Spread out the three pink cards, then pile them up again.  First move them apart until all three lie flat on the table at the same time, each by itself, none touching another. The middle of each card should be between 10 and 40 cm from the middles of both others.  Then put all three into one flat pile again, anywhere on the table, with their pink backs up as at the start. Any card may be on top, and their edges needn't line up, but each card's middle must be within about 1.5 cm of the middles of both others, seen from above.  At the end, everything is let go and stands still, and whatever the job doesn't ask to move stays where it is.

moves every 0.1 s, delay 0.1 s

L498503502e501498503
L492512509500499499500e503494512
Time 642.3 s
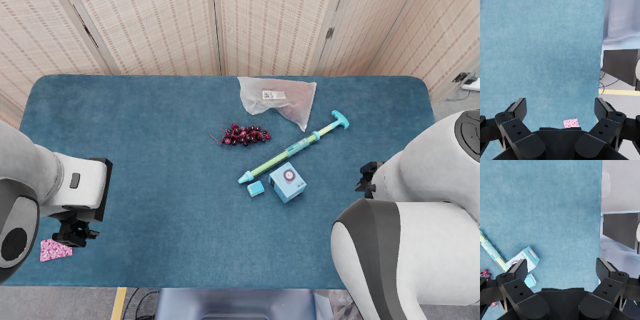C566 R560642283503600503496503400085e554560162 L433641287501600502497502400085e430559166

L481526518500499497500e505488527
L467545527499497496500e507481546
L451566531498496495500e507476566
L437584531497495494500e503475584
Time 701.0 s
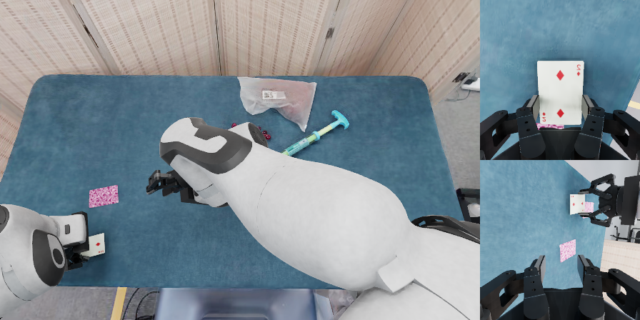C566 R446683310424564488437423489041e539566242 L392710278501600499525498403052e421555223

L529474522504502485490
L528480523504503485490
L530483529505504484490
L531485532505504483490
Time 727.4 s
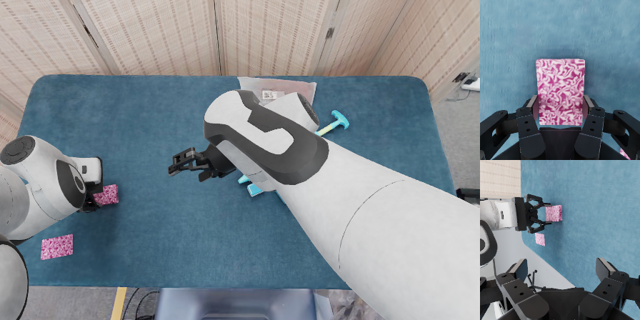C566 R468663312425565488564576511085e549557227 L393713315500600500519500402053e427565247

hold
L500497500
L500497499
L500497499
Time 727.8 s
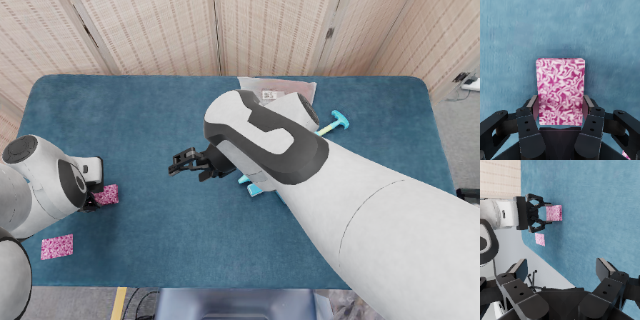C566 R468663312425565489564576511085e549557227 L393714315500600500519500402053e427565248

L500498499
L500498499
L501498499
L501498499
L500498499
L500499499
L501501499
L500501499500500500514
L500501499500500500514
L500500499500500500527
L500498499500500500523
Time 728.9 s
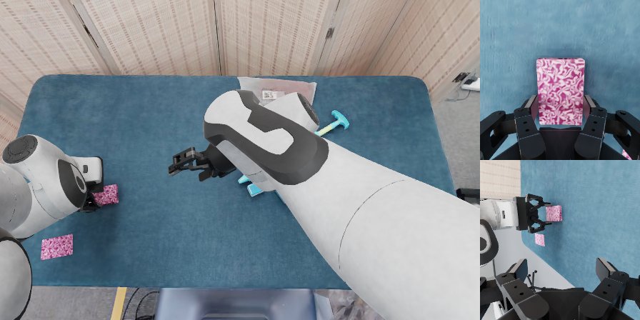C566 R468663312425565489564576511085e549557227 L393714315500600500519500402066e427565248

L501489499500500500513
L501481498
L497478493
L495478486
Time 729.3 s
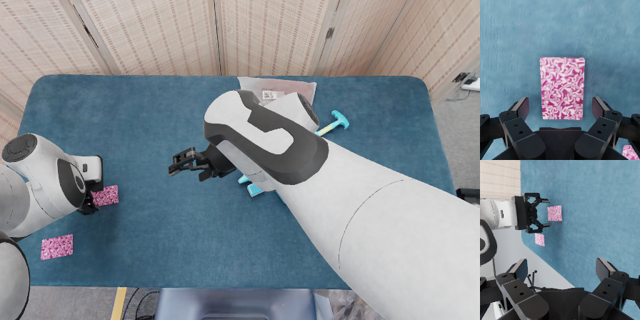C566 R468664312425565489564576511085e549557227 L393711316499600500519500402079e427564246

L489484472
L484491459
L486496457
L483497454
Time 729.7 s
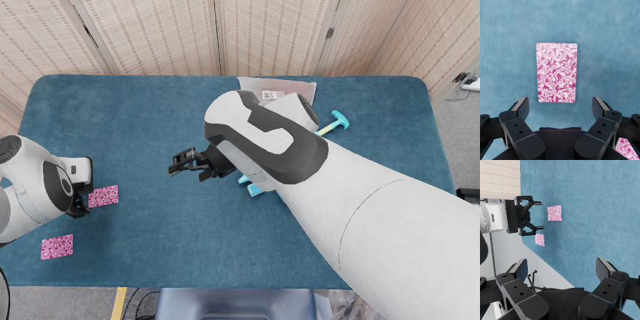C566 R468664312425565488564576511085e549557227 L388708309499600499521500402079e425561241

L480497455
L482496460501503499500
L480496458501503499500
L480495457501503499500
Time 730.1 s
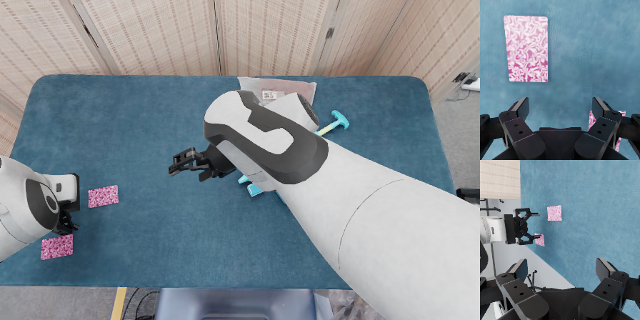C566 R468664312425565488564576511085e549557227 L381708298499600498522498402079e423559237

L482495461501503499500
L482497461502503499500
L484499463502503499500
L485500465502503500500
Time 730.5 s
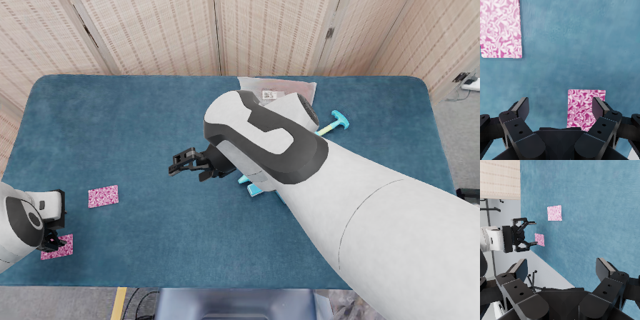C566 R468664312425565488564576511085e549557227 L375708288500600498522498402079e420558233

L489500471
L492503477
L495505482
L496506484
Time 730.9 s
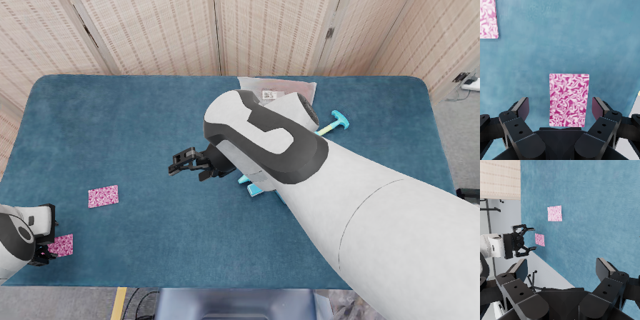C566 R468664312425565489564576511085e549557227 L371710281499600498521499402079e418557231

L498506488
L500508492
L501510495
L502512496
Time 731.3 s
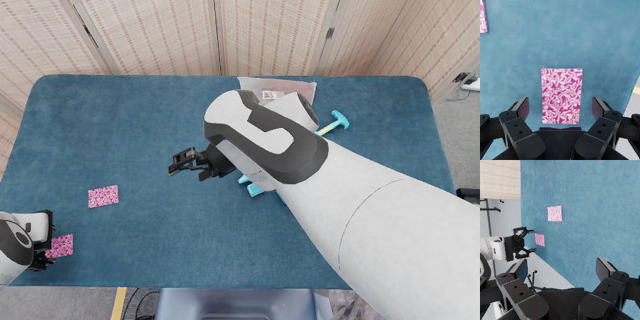C566 R468664312425565489564576511085e549557227 L370710279500600499520500402079e418557231

L500515496
L499517495
L498516495
L497513495
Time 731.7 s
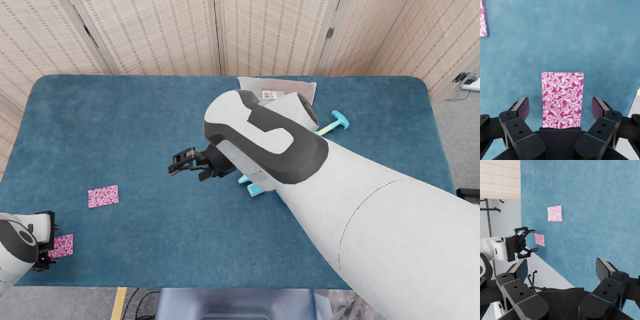C566 R468664312425565489564576511085e549557227 L371712279500600500520500402079e417558232

L497510496
L497508497
L497507497
L497507497
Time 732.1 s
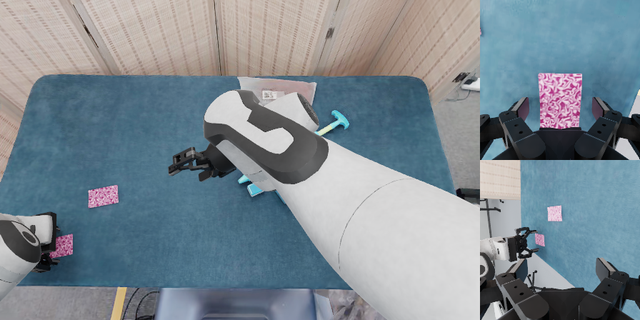C566 R468664312425565489564576511085e549557227 L371713279500600500520500402079e417559234

L497507497
L498505498
L498503500
L499501502
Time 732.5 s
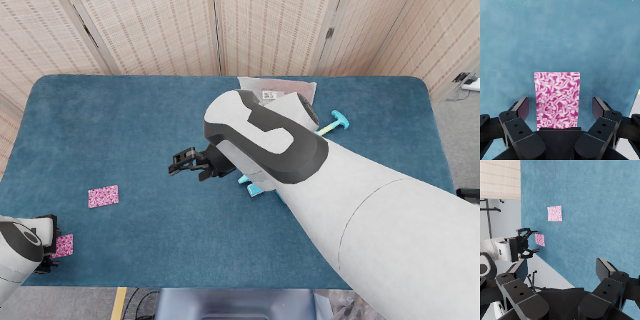C566 R468664312425565489564576511085e549557227 L371715278500600499519500402079e417559235

L499499503
L499498503
L499498502
hold
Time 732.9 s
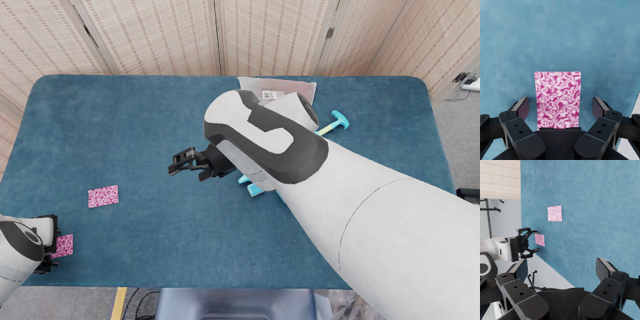C566 R468664312425565489564576511085e549557227 L370715278499600500519500402079e417560236

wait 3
L501501500
L500502501
L500502501
L500502501
L500502501
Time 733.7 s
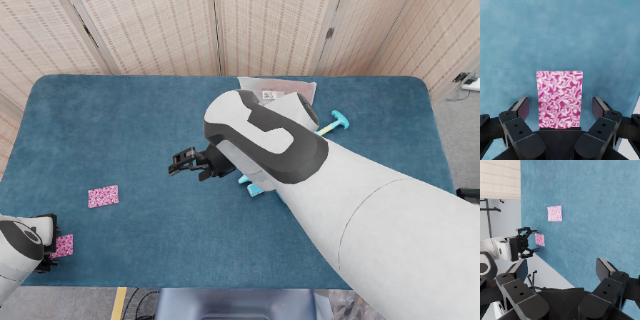C566 R468664312425565489564576511085e549557227 L370715279499600500519500402079e417560236

L500502501
L500502500
hold
hold
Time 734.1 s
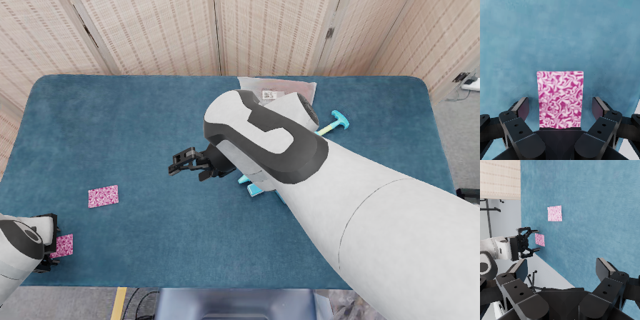C566 R468664312425565489564576511085e549557227 L370715279499600500519500402079e417560236

hold
hold
L501499501500500499490
L501500500500500499490
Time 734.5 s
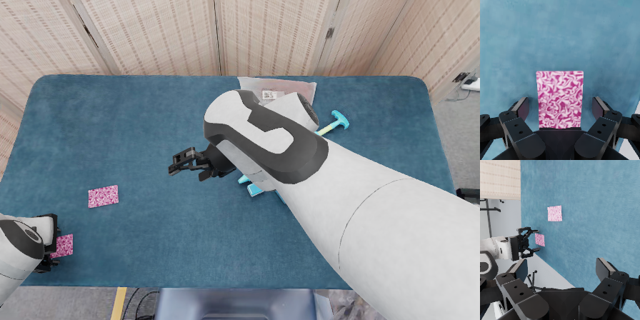C566 R468664312425565489564576511085e549557227 L370716279500600500519500402079e416560237

L501499500500500500490
L500500500
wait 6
L500499500500500500493
L500499500500500500493
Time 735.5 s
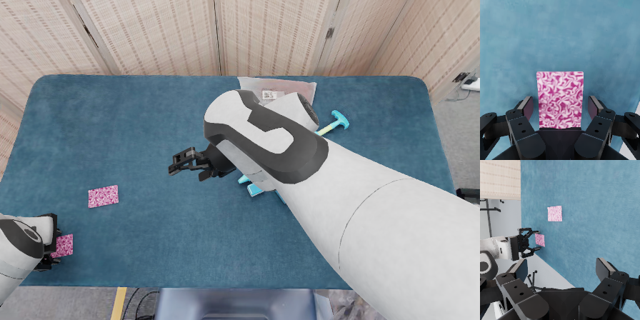C566 R468664312425565489564576511085e549557227 L370716279500600500519500402069e416560236

L500499500500500500485
L500498500500500500491
L501498499500500500483
L502497497500500500491
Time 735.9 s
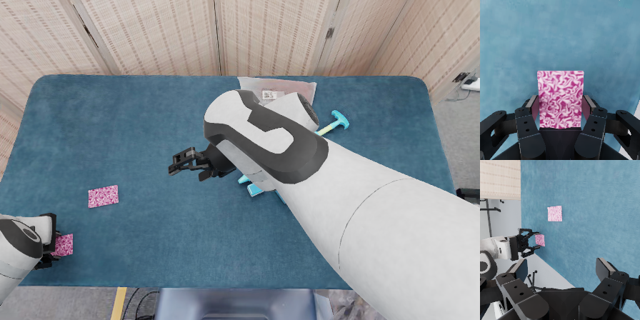C566 R468664312425565489564576511085e549557227 L370715279500600500520500402054e416560236

L502496496499500500491
L502496496499500500493
L502496496499500500493
L503497497499500500493
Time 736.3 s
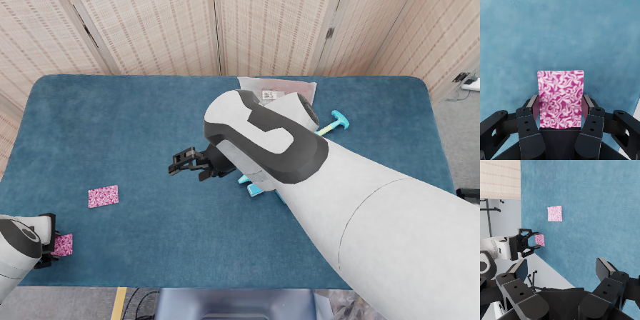C566 R468664312425565489564576511085e549557227 L370715279500600500520500402053e416560236

L504497497
L504497497
L504497498
L503497498
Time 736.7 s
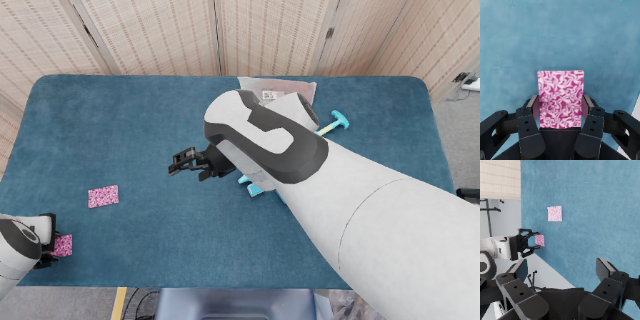C566 R468664312425565489564576511085e549557227 L370715279500600499519499402053e417560236

L503497498
L503497499
L502497500
L501497500
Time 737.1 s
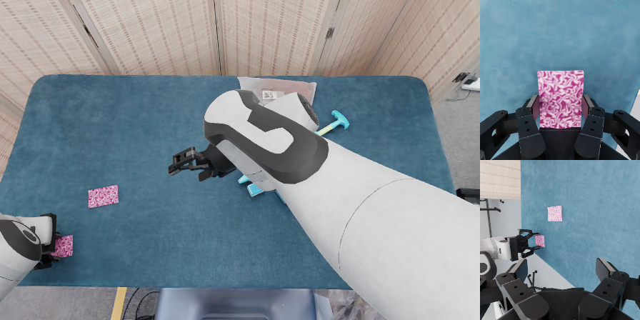C566 R468664312425565489564576511085e549557227 L370715278500600499520499402053e417559235

L500498500
hold
hold
hold
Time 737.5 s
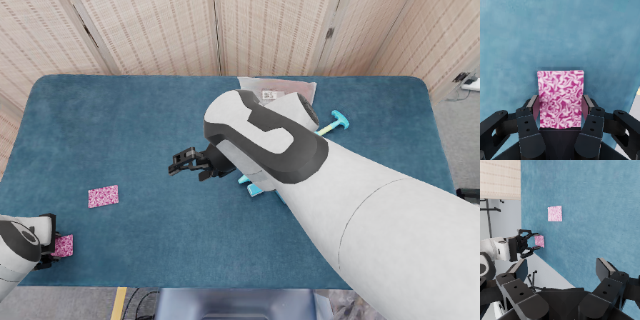C566 R468664312425565489564576511085e549557227 L371714278500600499520499402053e417559234

hold
L499492500500500500460
L499484500
L504478506
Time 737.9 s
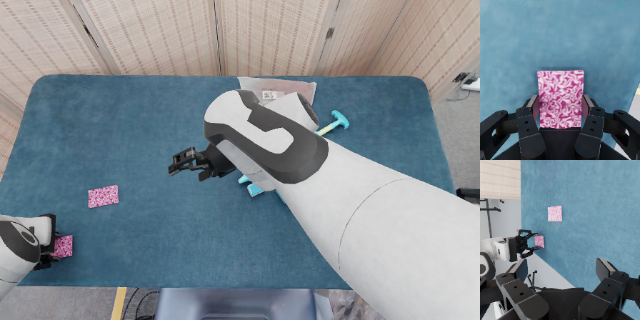C566 R468664312425565489564576511085e549557227 L370713278500600498519498402053e417558232

L510475513
L521481524
L528488533
L527496533
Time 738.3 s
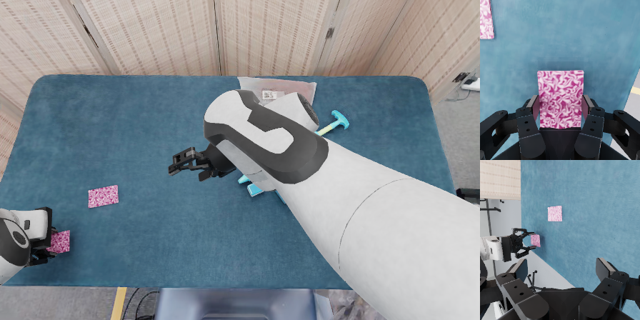C566 R468664312425565489564576511085e549557227 L374707282500600500520500402053e419556228

L527500537
L526502541
L522503540
L521504543
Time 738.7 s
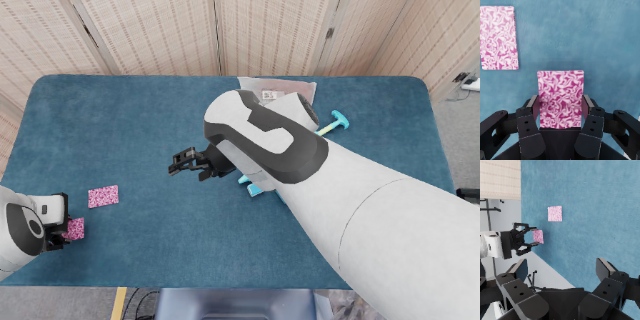C566 R467664312425565489564576511085e549557227 L383705291501600501519501402053e422556228

L522507544
L519510542
L520513543
L519516541
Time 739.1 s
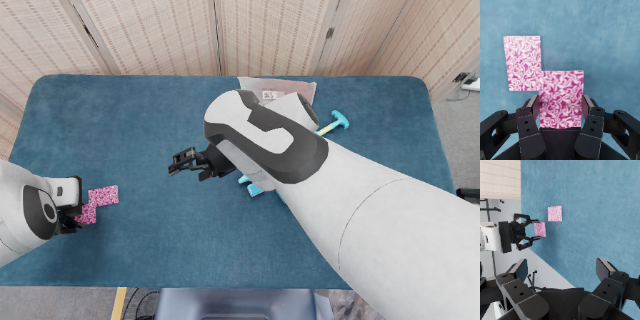C566 R467664312425565489564576511085e549557227 L390703301501600501519501402053e424556230

L518517539
L516517535
L513519531
L511520526
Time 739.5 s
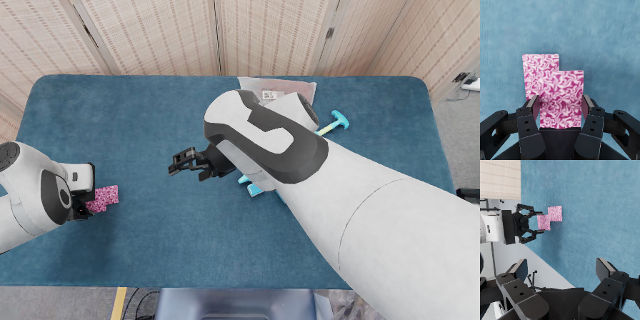C566 R467664312425565489564576511085e549557227 L395704309500600500518501402053e426558235

L509520523
L507519520
L506520517
L504521514
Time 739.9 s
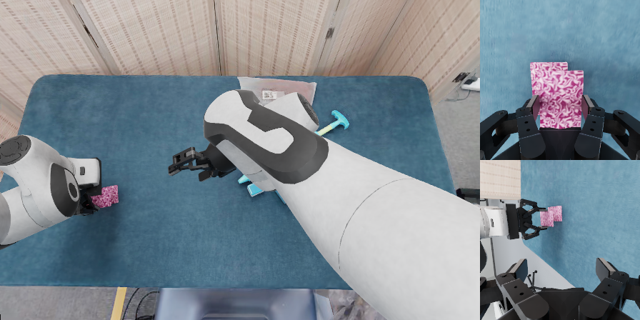C566 R467664312425565489564576511085e549557227 L396706312500600500518500402053e427560239

L504522513
L503523512
L502520513
L501518513
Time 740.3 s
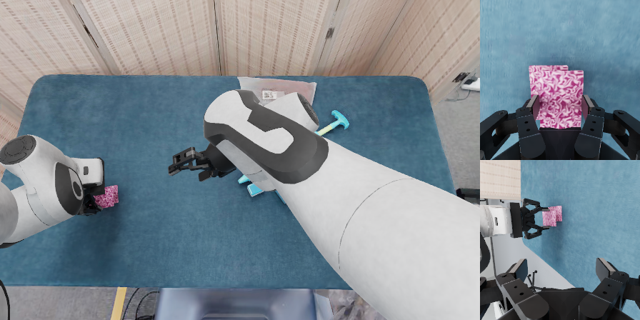C566 R467664312425565489564576511085e549557227 L397709311500600498519499402053e427561241

L500516514
L499514513
L500513513
L500513513
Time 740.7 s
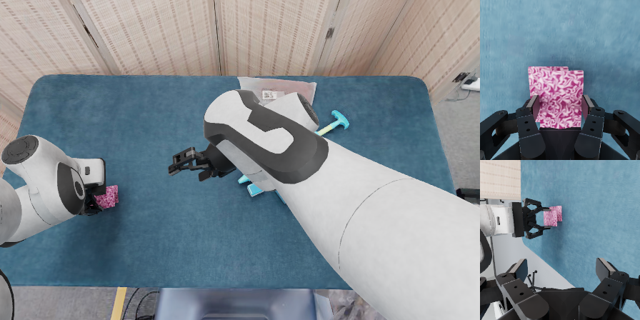C566 R467664312425565489564576511085e549557227 L397709312500600499520499402053e428562242

L499513511
L498513506
L497510502
L497505500
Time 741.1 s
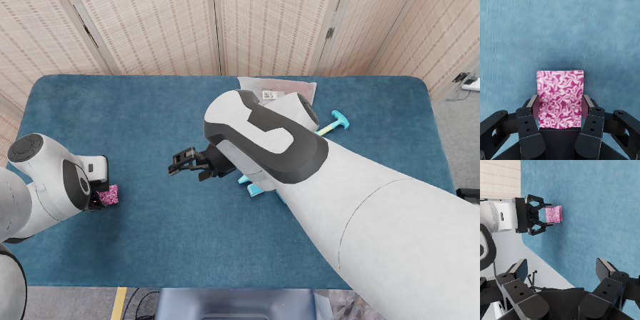C566 R467664312425565489564576511085e549557227 L397713315500600499520499402053e428564246

hold
L501495499
L502494499
L503495498
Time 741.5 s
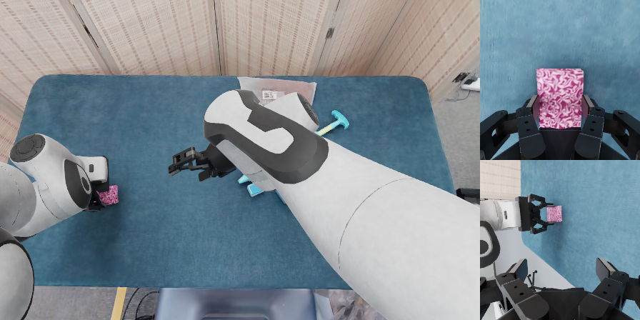C566 R467664312425565489564576511085e549557227 L396714315500600499520499402053e428565247

L503495498
L503495498
L503495498
L502495497
L502497497
L502498495
L502500494
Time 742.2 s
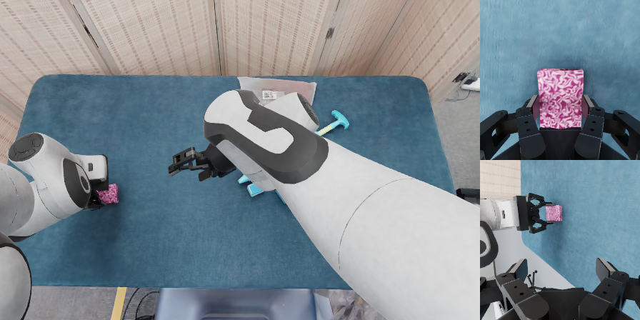C566 R467664312425565489564576511085e549557227 L397713316500600500520500402053e428564247

L502500495
L501500496
hold
hold
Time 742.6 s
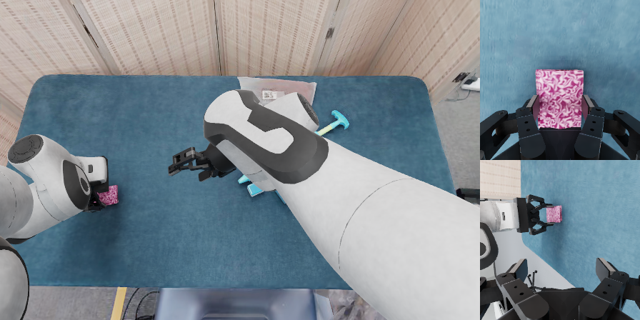C566 R467664312425565489564576511085e549557227 L397713315500600500520499402053e428564246

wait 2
L499503503
L498506506
L498506506500501501514
L498506506500501501514
L497505506500501501527
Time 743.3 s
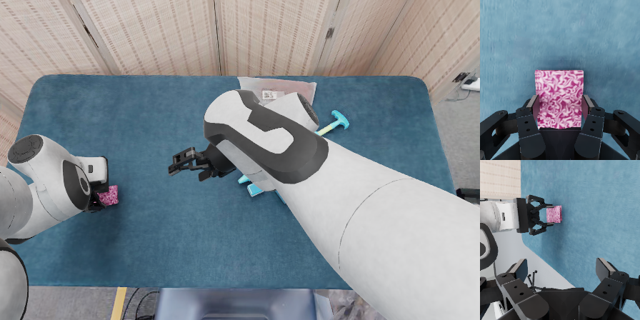C566 R467664312425565489564576511085e549557227 L397713315500600500519499402056e428564246

L497503506500501501523
L497494506500500501513
L497486506
L497470506500500501506
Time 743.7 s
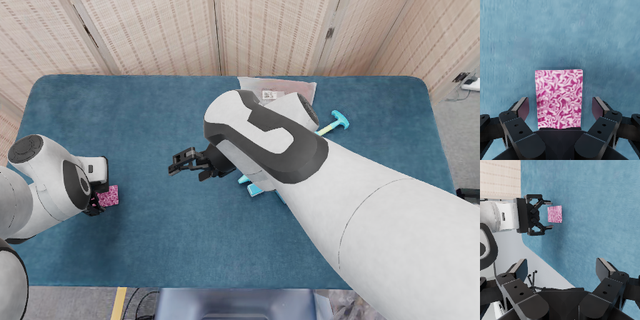C566 R467664312425565489564576511085e549557227 L397712315501600500519500402079e428563244

L497456504500500501506
L498444503500499501506
L499439502
L500447501
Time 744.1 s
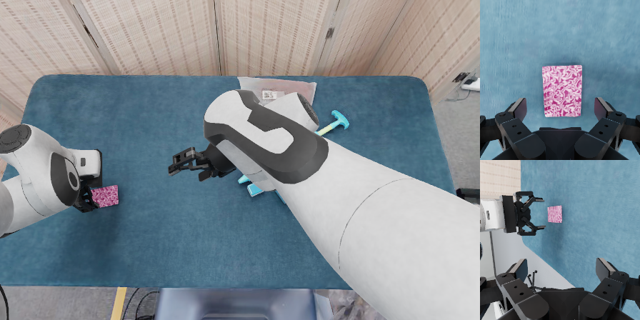C566 R467664312425565489564576511085e549557227 L397700316501600500517500402085e427559237

L499457499
L499475499
L498489498499498502500
L497499498499498503500
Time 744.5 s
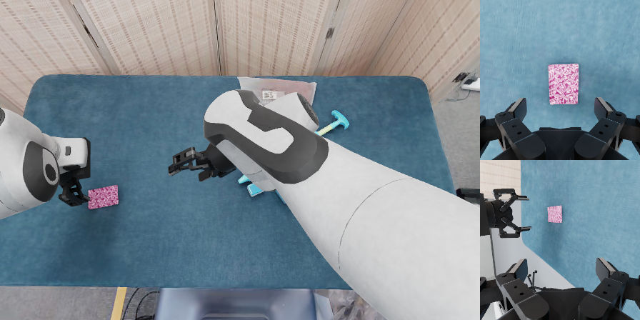C566 R467664312425565489564576511085e549557227 L397688317503600501518501402085e426555227

L497503498498498503500
L497503498498498503500
L497503498498498503500
L497502499499499503500
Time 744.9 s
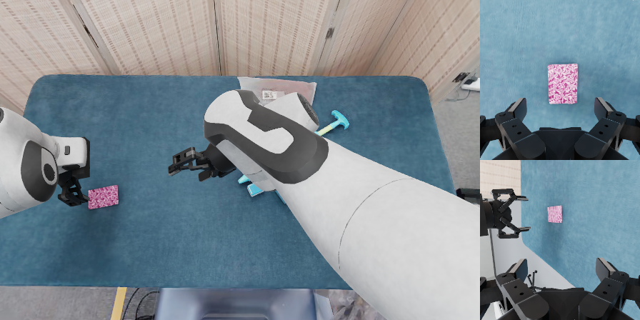C566 R467664312425565489564576511085e549557227 L397688316501600500518500402085e426555227

L498502500
L498502500
L498502501
L498502501
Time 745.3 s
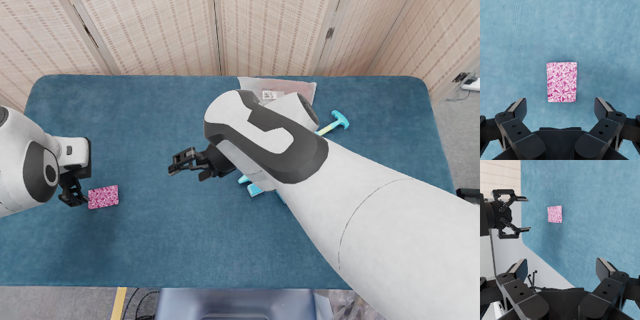C566 R467664312425565489564576511085e549557227 L397689316500600500519500402085e426555227

L499502501
L499502501
L499502502
L499501502
L499501502
L499500502
hold
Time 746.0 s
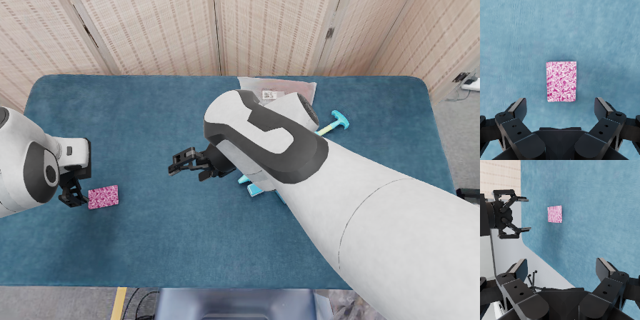C566 R467664312425565489564576511085e549557227 L397689316500600499519500402085e426555227

hold
hold
hold
hold
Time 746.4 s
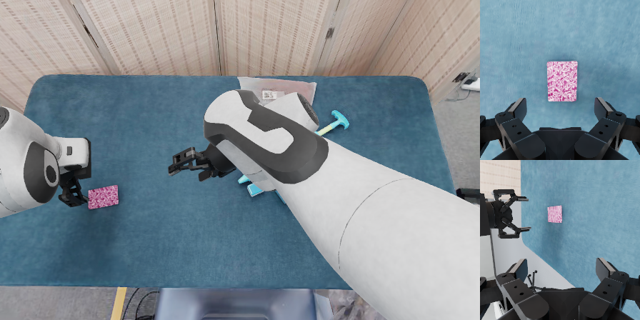C566 R467664312425565489564576511085e549557227 L397689316500600500519500402085e426555227

hold
hold
hold
hold
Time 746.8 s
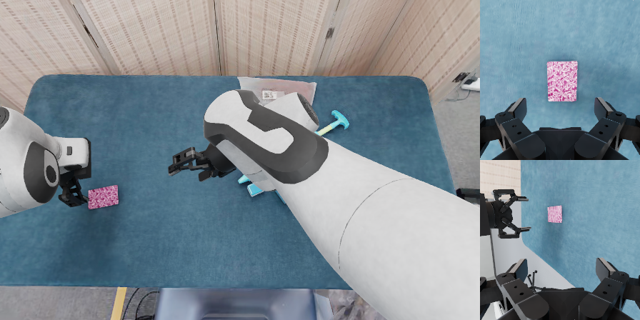C566 R467664312425565489564576511085e549557227 L397689316500600500519500402085e426555227

hold
hold
hold
hold
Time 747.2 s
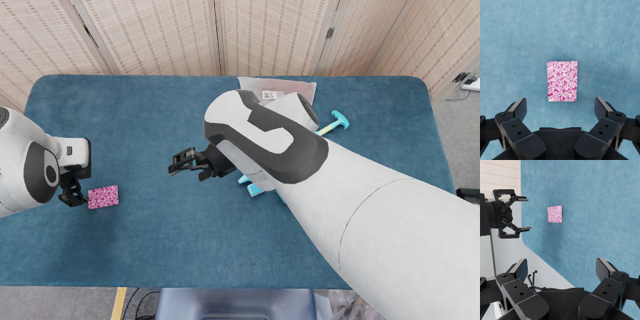C566 R467664312425565489564576511085e549557227 L397689316500600500519500402085e426555227

done
